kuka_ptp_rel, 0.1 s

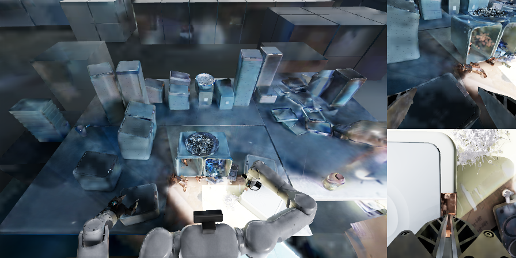R joints -10 -20 -12 -90 -11 -23 67, 385 -365 103, 0 2 -100, 71 71 1, 3. L joints -3 56 4 -128 -63 25 -44, 254 405 325, 77 -30 -56, -36 -93 0, 83. Camera -112 60 1269, 69 -3 -72, -5 -100 -1

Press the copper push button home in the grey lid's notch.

R: PTP_REL {A1 -0.06, A2 -0.02, A3 -0.01, A4 0.00, A5 -0.05, A6 0.02, A7 -0.08}
R: GRIP(2.0)
